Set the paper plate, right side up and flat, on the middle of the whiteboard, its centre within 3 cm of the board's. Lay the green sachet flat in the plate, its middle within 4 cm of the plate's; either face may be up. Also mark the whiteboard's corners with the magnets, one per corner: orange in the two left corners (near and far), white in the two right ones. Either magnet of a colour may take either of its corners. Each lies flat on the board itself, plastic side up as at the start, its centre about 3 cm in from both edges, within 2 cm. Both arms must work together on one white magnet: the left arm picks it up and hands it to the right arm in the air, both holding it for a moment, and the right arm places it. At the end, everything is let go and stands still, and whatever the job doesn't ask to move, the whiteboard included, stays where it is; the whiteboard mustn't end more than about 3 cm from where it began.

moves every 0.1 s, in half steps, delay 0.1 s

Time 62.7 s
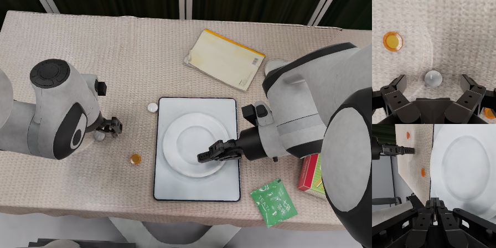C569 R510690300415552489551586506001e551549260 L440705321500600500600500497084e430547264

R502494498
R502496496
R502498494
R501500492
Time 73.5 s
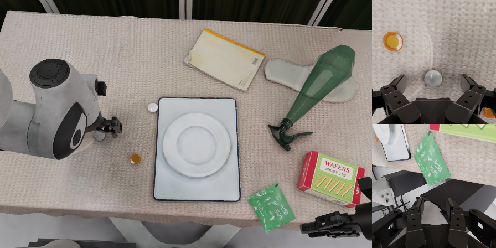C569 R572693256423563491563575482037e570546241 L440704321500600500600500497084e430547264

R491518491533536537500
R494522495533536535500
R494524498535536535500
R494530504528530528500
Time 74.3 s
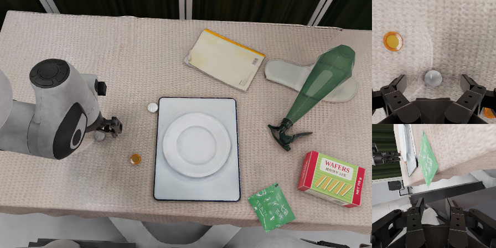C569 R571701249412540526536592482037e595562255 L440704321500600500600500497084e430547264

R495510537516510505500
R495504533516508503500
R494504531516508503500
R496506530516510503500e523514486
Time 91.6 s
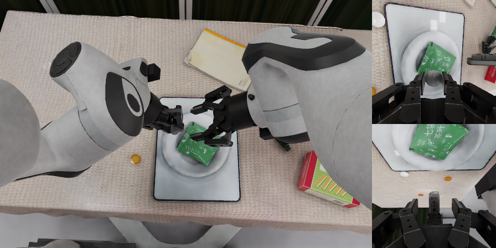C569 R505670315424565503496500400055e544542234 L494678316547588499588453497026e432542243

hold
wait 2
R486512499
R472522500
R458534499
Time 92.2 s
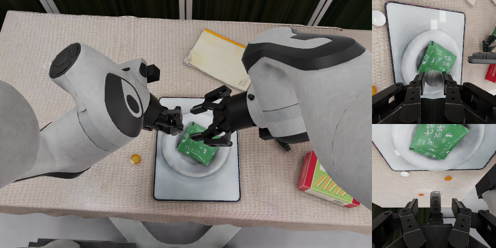C569 R504670315424564504495500400055e544542234 L493678315547588499588453497026e431542243

R450544500
R448552500
R448556504500494502500
R464546507500494504500
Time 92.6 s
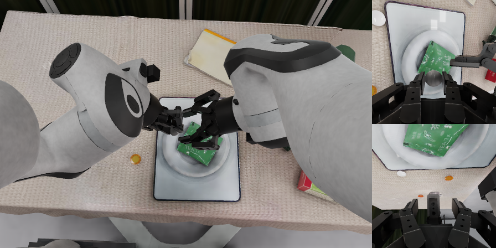C569 R498674314425566504494500400055e543542235 L493678315547588498588453497026e432542243

R477532512500494504500
R487520519502496504492
R492512523502496504492
R492510521504496504484
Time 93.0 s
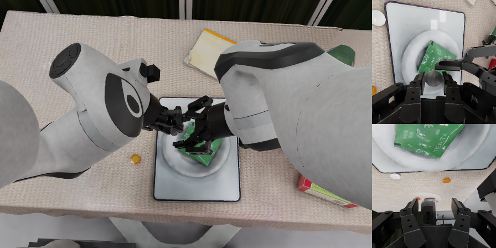C569 R495677313424565503495498400051e543543240 L494678315547588498588453497026e432542243

R491510519502496504491
R493512517502496504483
R497512510500498502491
R498510506500498502481
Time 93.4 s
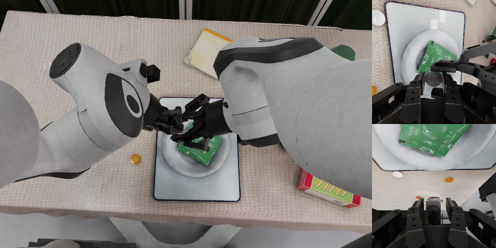C569 R494678315424565503496500400033e543543242 L494678315547588498588453497026e432542243

R502504504500500500489
R504498504500500500472
R504498504500502500473 L504498502
R504498504500502500473 L504498502
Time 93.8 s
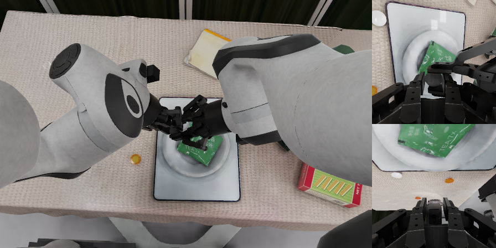C569 R493679315423564502497500400027e544543244 L493678315547588499588453497026e432542243

R504498504500502500473 L504498502
R504498504 L504498502500500500514
R504498504 L504498502500500500513
R504498504 L502496502500500500519
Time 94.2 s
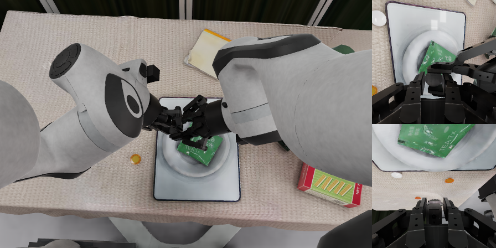C569 R493679315423564502497500400027e544544245 L493678315547588499588453497032e432542243

R504498502 L502496502500500500514
R514514495 L484480503500500502506
R525530488500498500490 L470464500
R538534471500482500490 L450466496501502510539
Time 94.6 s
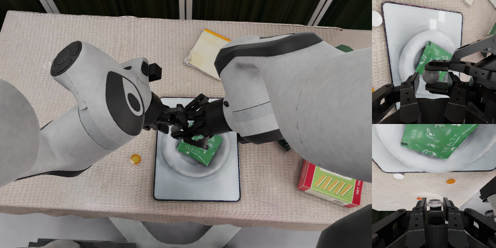C569 R495679316423564503496500400027e545544246 L495677315548588498588452497046e431542242

R547534456500466500490 L427472494504502520539
R553526441498452500490 L413506485504504530538
R553514438498448500490 L408538475505504538526
R551506436498446502490 L413562469503506542514
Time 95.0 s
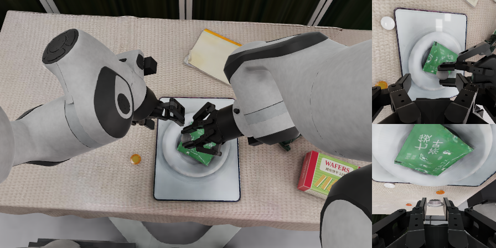C569 R502685311425566492512501401027e548545250 L489674316540592498591460495076e428541237

R549504434498444502490 L417574471506506546500
R549502432498444500490 L424580474506506546500
R550502430498444500490 L428584478506506546500
R552504428498444500490 L436588479505506538500
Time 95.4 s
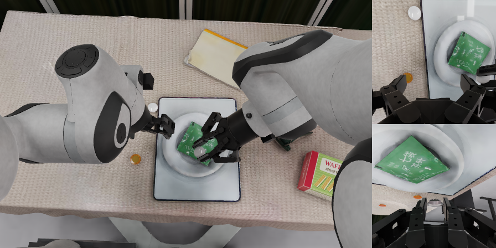C569 R510687302430566472538501407027e550546253 L478682311519598499598481491084e430541237

R556504425498444500490 L444592478503506532500
R558508425498444500490 L454588480502504520500
R558510427496446500490 L462582479499502512500
R544506446496460500490 L475560486498502506500
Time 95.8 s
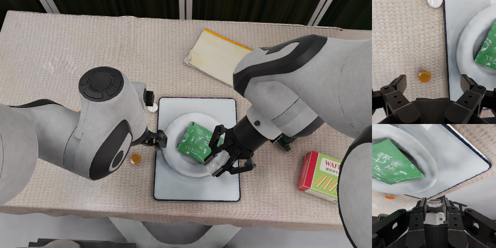C569 R517689293441567455561502421027e552547255 L471692308503600500599497489084e433542243

R538508453496460498490 L479552488
R537510457496460498490 L483544489
R531508463496464498490 L485538491
R525510468496464498490 L485536487
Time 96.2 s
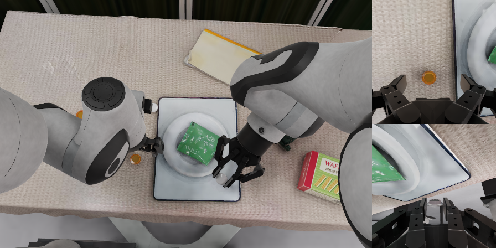C569 R523692287450567446575502434027e553548258 L469698306502600500599498489084e435543250

R522512470496464498490 L485536487500502502500
R518510474496466496490 L487534489
R514510479496470496490 L487532491
R513510483496470496490 L487530493
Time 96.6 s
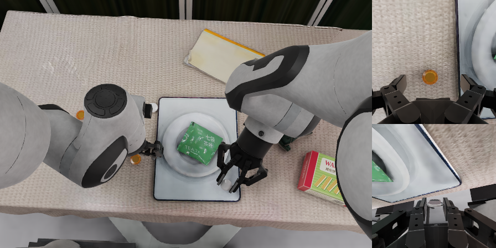C569 R526695283459567438584502446027e554550261 L468700305500600500599500488084e435544253

R511510485496472496490 L485530493
R511512487498472494490 L487526493
R509514487498472494490 L487524493
R507508489498478494490 L489520493
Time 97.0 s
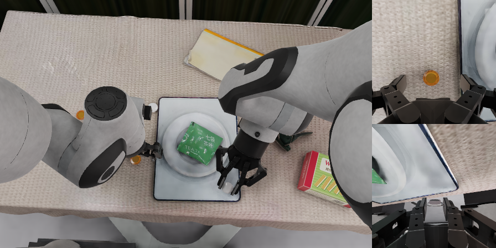C569 R527697282465567434589502455027e553551264 L468702304500600500599500488084e435544255

R505504494498484496490 L492518495
R508500495500488496490 L492516495
R510496495500490494490 L492516495
R512496495500492494490 L492516495
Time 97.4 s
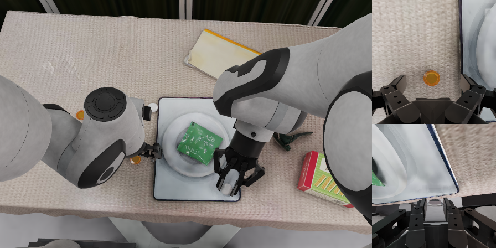C569 R526699282468566432591502459027e553552266 L467702304500600500599500488084e435545256

R509494493500492494490 L494512496
R507494493500494494490 L496508498
R504494496
R502494496
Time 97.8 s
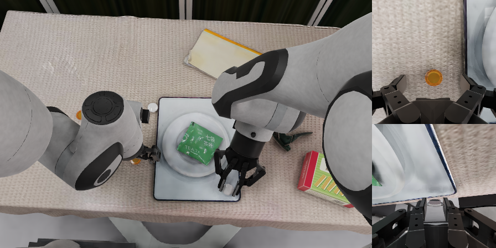C569 R527699282471567431593502463027e553552266 L466705303501600499599499488084e435545258

R502494498 L502496504
R502494498 L502496504
R502494498 L502496504
R502494498 L502496504
